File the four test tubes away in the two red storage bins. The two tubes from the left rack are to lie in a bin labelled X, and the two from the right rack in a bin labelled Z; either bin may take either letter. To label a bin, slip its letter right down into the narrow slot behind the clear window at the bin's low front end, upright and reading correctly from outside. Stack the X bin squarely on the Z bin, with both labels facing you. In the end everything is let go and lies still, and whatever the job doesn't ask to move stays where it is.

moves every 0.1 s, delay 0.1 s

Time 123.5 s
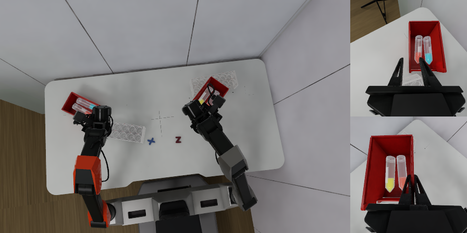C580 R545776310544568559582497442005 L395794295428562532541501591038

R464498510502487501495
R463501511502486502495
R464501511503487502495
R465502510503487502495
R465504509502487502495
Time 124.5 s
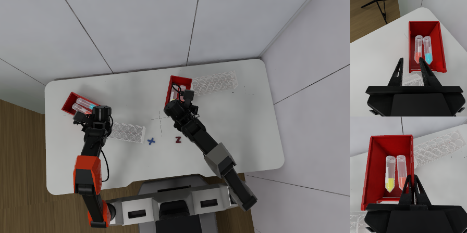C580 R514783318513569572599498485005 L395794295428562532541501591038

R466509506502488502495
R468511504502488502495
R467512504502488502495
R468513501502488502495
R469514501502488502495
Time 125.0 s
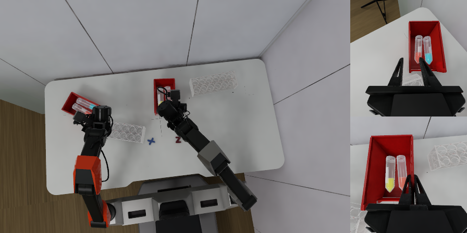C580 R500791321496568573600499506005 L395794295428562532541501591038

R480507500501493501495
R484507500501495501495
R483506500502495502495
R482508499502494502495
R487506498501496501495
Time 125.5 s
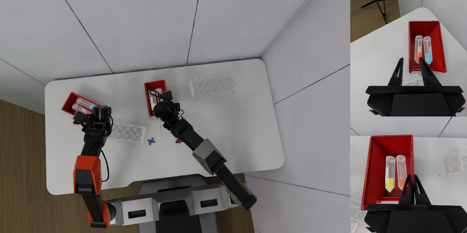C580 R492797321487568572598499519005 L395794295428562532541501591038

R492505499
R494503500
R494503499
R495503499
R495503499501499502495
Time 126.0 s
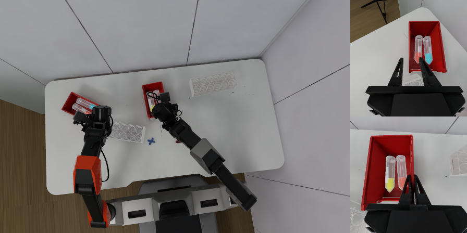C580 R490802321485568572598499521005 L395794295428562532541501591038

R495504499
R496505498
R497504497
R498503497
R497501497
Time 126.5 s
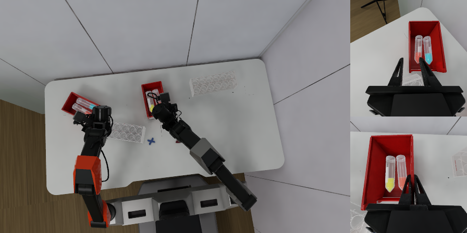C580 R489803321484566573598501521005 L395794295428562532541501591038

R497501497
R497501497
R497501497
R497501497
R498501498
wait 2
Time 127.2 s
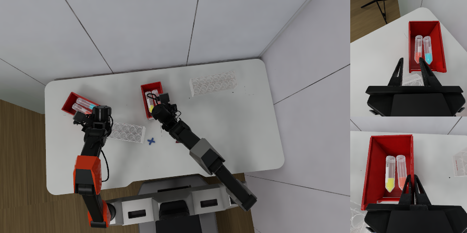C580 R488803321483566573598501522005 L395794295428562532541501591038

hold
R500500500500499500538
R500500500500499500538
R501500500500500499528
R501498501501500500508
hold
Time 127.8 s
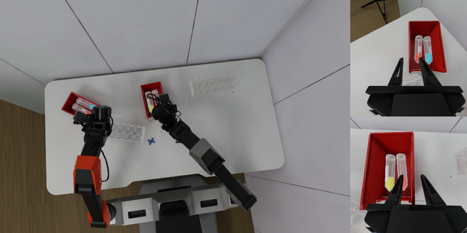C580 R488804320483567572597501522041 L395794295428562532541501591038

hold
hold
R502490492
R504482482
R504475476500500500500
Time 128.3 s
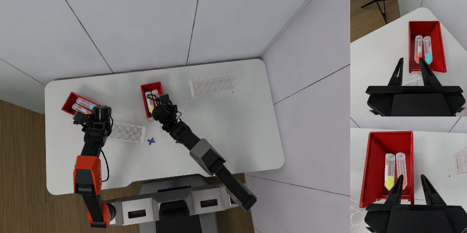C580 R489802319483567572597500523042 L395794295428562532541501591038

R504475474
R507482473493502499500
R510489471487502498500
R510491473484502499500
R511494473482503499500
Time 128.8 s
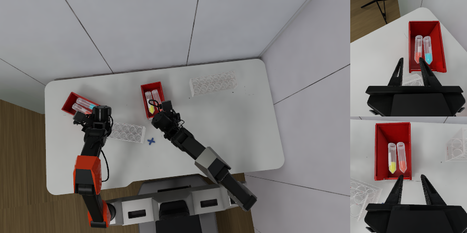C580 R493795305486576564598500521042 L395794295428562532541501591038

R511498475482504498500
R512504477482504498500
R512511477481503497500
R513512478482503497500
R514516481482504498500
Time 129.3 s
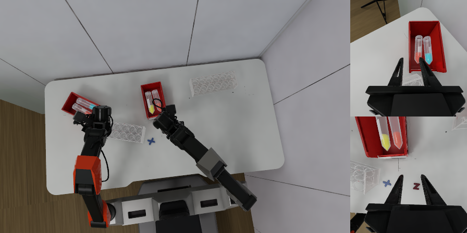C580 R498795291492593536599502517042 L395794295428562532541501591038

R515519481481505498500
R514521484483504497500
R511520488486503497500
R509517490489503498500
R505510495494502499500
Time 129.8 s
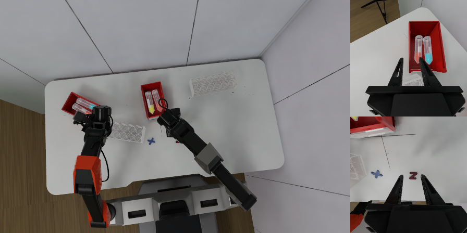C580 R504803282498600508599501511042 L395794295428562532541501591038

R505508496495502499500
R504508496495502500500
R505509497495502499500
R505509497495502499500
R504508497496502499500
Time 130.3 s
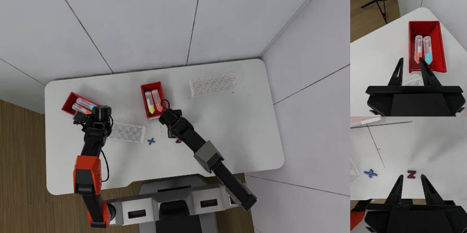C580 R506807279499600500600501510042 L395794295428562532541501591038

R504508498496502499500
R504508497495502499500
R503507499497501500500
R502504500
hold
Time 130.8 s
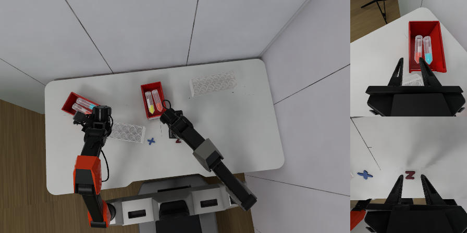C580 R507810278500600494600500508042 L395794295428562532541501591038

hold
hold
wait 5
R499504500499501500500
R498507500499502500500
R497509500500503499500
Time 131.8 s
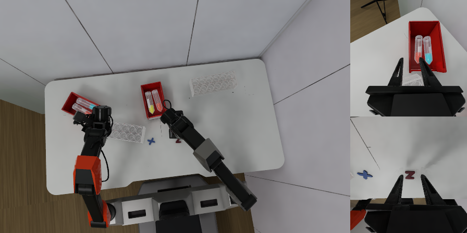C580 R507811278499600493600501507042 L395794295428562532541501591038

R498510499
R499510498
R500509498
R500508499
R499504499
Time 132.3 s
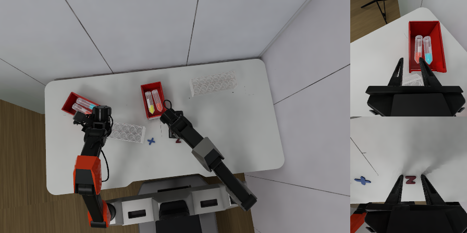C580 R507815278500600493600500505042 L395794295428562532541501591038

hold
hold
hold
hold
R499500499
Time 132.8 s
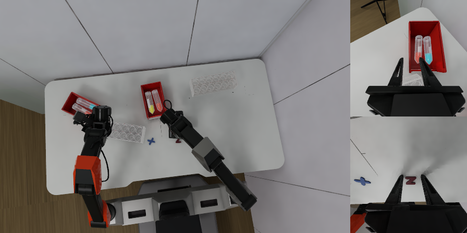C580 R507815278500600493600501504042 L395794295428562532541501591038

R497498497
R497500497
R498502498
hold
hold
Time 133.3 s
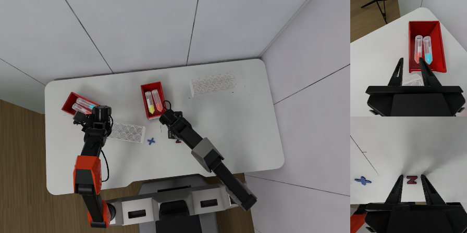C580 R506815277500600493600501504042 L395794295428562532541501591038

hold
hold
R500501500500500500495
R500501500500500500495
R500501500500500500492
R500501500500500500492
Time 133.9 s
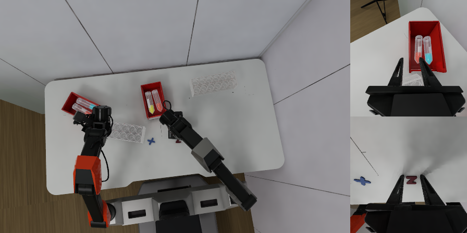C580 R507815277500600494600500504035 L395794295428562532541501591038

R500501500500500500492
R500501500500500500492
R500501500499500500492
R500501500499500500492
R500501500500500500495
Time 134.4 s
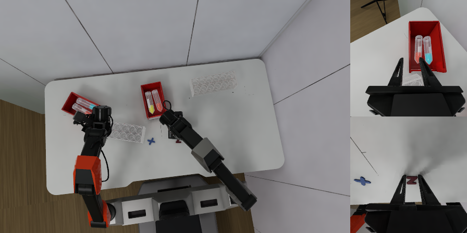C580 R507815277500600494600500504027 L395794295428562532541501591038

R500501500500500500495
R500489500503500503506
R499477501505500506500
R500479500504500505500
R500485501503500503500
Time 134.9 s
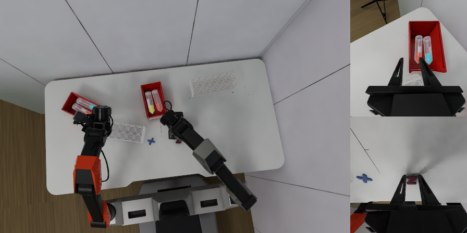C580 R506811277495600497600505504027 L395794295428562532541501591038

R501493500
R501497500
R501496500
R500496500
R500497500
R500497500
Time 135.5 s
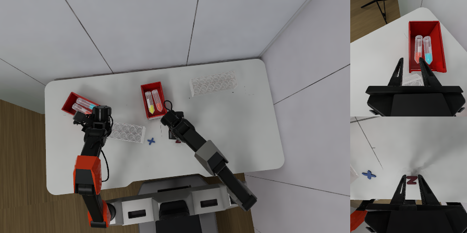C580 R506810277495600497600505504027 L395794295428562532541501591038

hold
hold
hold
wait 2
R496497504508499500500
R491494508516499501500
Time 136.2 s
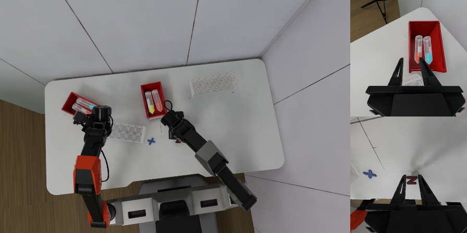C580 R506810278495600500600505504027 L395794295428562532541501591038

R487491506519498502500
R487491504519497502500
R488492505519498501500
R489493505519498501500
R488493505518498502500
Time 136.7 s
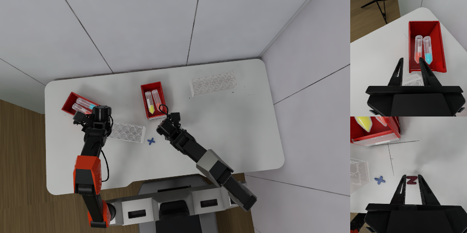C580 R500806283491594533599506509027 L395794295428562532541501591038

R489493504518498501500
R488493505519498501500
R488493505519497501500
R488494505518497501500
R489494505518498501500
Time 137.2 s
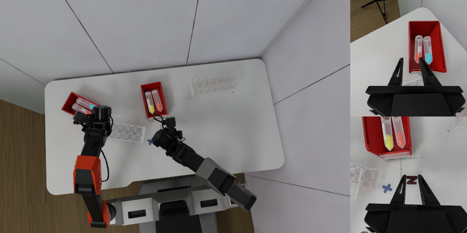C580 R494801288487575565599505514027 L395794295428562532541501591038

R488494505519497501500
R488494505519497501500
R489494505519498501500
R489494505518498501500
R488496505518498501500
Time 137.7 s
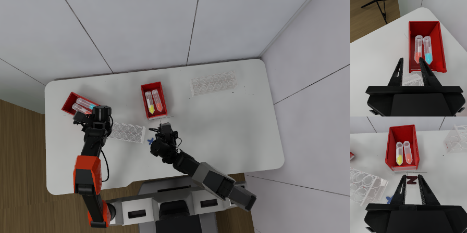C580 R489795292483550585598503518027 L395794295428562532541501591038

R489498505518498501500
R489499505518498500500
R489499506519498500500
R489502513515498501500
R491507518510499500500
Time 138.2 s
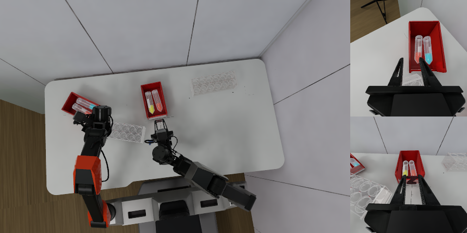C580 R482790296478516596597499523027 L395794295428562532541501591038

R495506515505500500500
R497504516
R497502515
R497502515
R498504513
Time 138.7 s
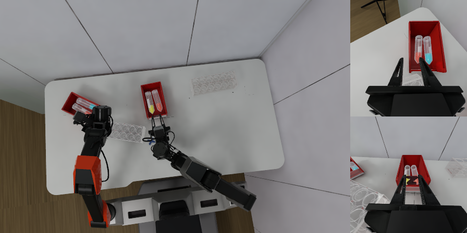C580 R479792303477511597597499523027 L395794295428562532541501591038

R499504511
R500503508
R500505503
R501507498
R501509496
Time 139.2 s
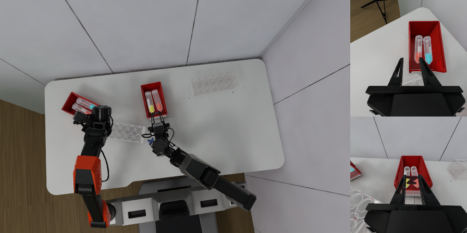C580 R479793305478511597597499523027 L395794295428562532541501591038

R501508496
R501507498
R501504499
R500503499
R500503500
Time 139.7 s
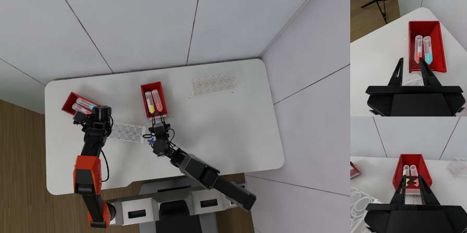C580 R480795305478511597597498522027 L395794295428562532541501591038

R500502500
hold
hold
hold
R500505498500501499500
R501508497
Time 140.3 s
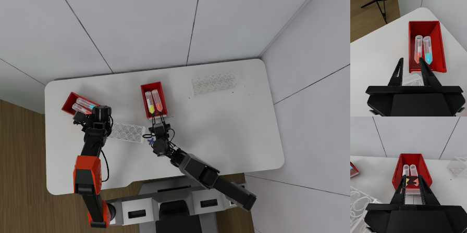C580 R480795305479512597598498522027 L395794295428562532541501591038

R500509497500500498500
R500507498
R500505499
R500504498
R501503497
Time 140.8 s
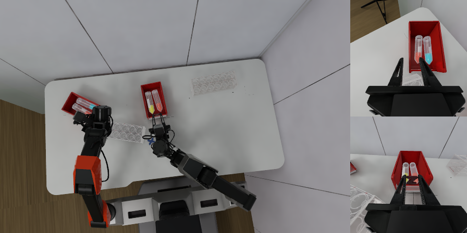C580 R480798304479512597598497521027 L395794295428562532541501591038

R501501496
R500501496
R500503497
R500505499
R500503499
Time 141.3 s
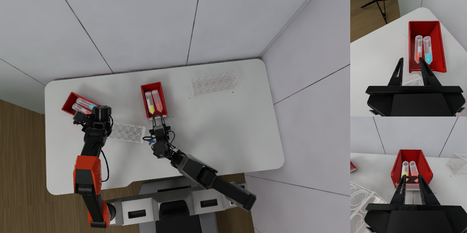C580 R480799303479512597598497521027 L395794295428562532541501591038

R500503499
hold
hold
R500504500501500500500
R500507500502500500500
R500507500
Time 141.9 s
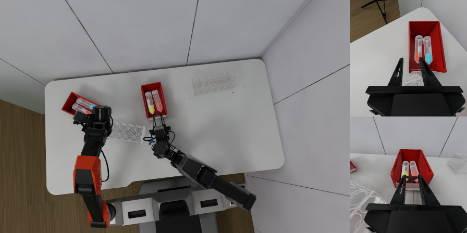C580 R480800303479510597598497521027 L395794295428562532541501591038

R500507500501500499500
R500506500503500500500
R500505500
R500505499
hold
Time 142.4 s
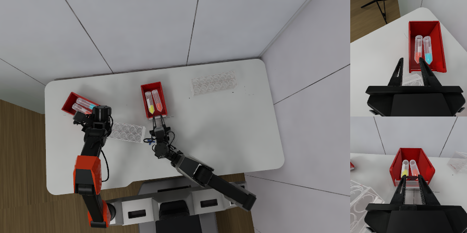C580 R480803303479507598598496521027 L395794295428562532541501591038

hold
hold
R500500500500500500516
R500500500500500500516
R500500500500500500510
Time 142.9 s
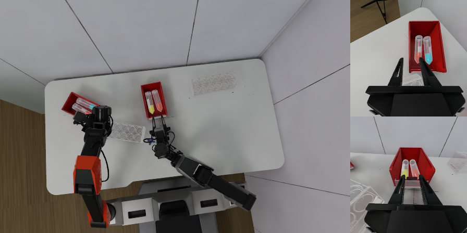C580 R480803303479507598598496521037 L395794295428562532541501591038

hold
hold
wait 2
R502495489
R504489477
R503484471498501503500
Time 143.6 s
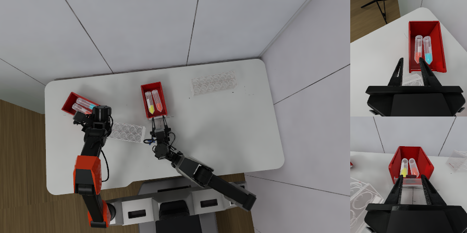C580 R481803301480508598598495520042 L395794295428562532541501591038

R502482472496502506500
R501487481491504509500
R499492489488506512500
R497493494487507512500
R496492494488506512500
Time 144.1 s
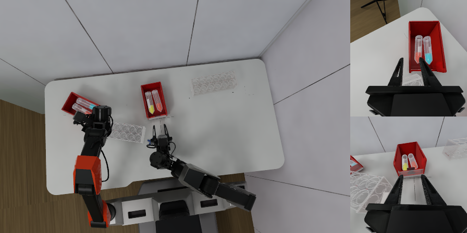C580 R483800291486520597599511512042 L395794295428562532541501591038

R496493494487506512500
R496494495486506512500
R496494496486506511500
R497495496486506511500
R497496496485506511500
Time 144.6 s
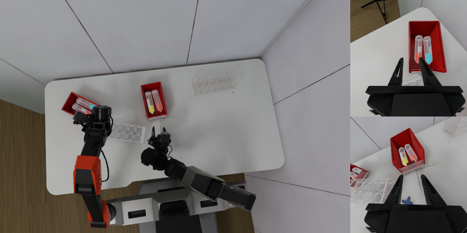C580 R482799287491542590595531495042 L395794295428562532541501591038

R497497496485505511500
R497497497485505511500
R499498498485506510500
R499499499485507510500
R499501499484507509500
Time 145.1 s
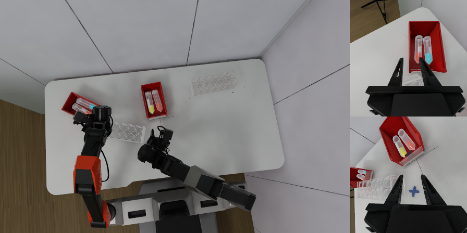C580 R480800283488564576587543477042 L395794295428562532541501591038

R499503499484506509500
R499502499484506509500
R500502499484507509500
R499502499484507509500
R499503499484507508500
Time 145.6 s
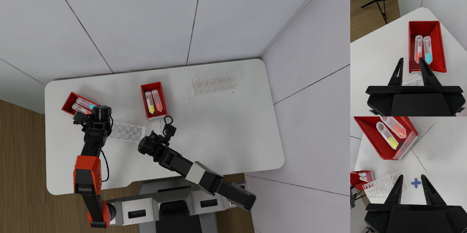C580 R479802280484582555577545455042 L395794295428562532541501591038

R499504499484507508500
R499504500484507508500
R500504500483507508500
R500504500483508508500
R500504500484508508500
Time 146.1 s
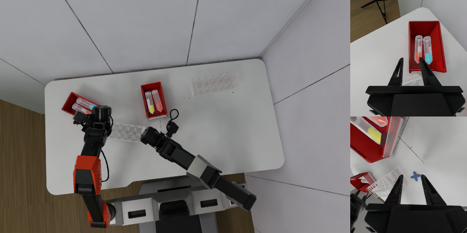C580 R478804277477593530566537435042 L395794295428562532541501591038

R500505500484507507500
R500505500483507507500
R500506500483508507500
R500506500483509507500
R500506500484508506500
